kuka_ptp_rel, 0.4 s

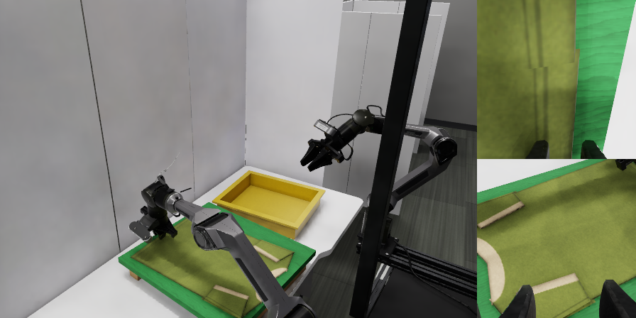R joints 22 51 -51 44 53 -55, 180 -110 347, 40 78 -48, 88 -47 -2, 30. L joints -11 144 -136 -12 67 -95, 561 168 98, 29 -25 -92, 95 -1 30, 15. Camera -238 874 866, 51 -74 -43, -82 -57 0

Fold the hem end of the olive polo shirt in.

R: GRIP(30.5)
L: PTP_REL {A1 -0.01, A2 0.12, A3 -0.25, A4 -0.01, A5 0.14, A6 0.12}
L: GRIP(0.0)
